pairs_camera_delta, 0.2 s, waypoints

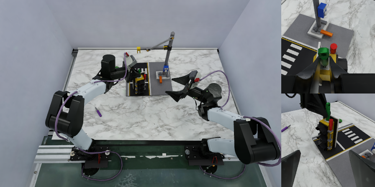R 158 -43 762, -87 -46 17, 48 -77 42, 85. L -11 -112 822, 88 -24 40, 42 78 -46, 14. Camera 840, 0 -49 -87

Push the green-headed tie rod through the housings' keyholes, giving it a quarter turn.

R: position x=+0 y=+0 z=+0 rotation rx=+0.1 ry=+0.0 rz=+0.0 grip=+1 | L: position x=+1 y=-2 z=-1 rotation rx=+0.8 ry=+0.4 rz=+0.1 grip=-14
